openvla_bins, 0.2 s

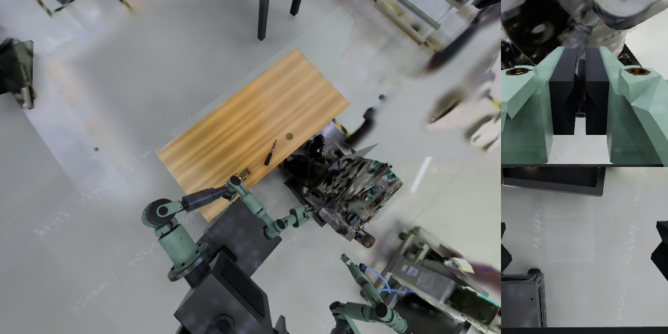R 562 532 990, 17 -6 98, 72 69 -8, 75. L 359 263 1055, 67 -2 74, 17 98 -13, 4. Camera 1191, 0 -14 -99

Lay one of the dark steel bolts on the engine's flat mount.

128 128 128 128 128 128 255 155 151 106 126 134 145 0
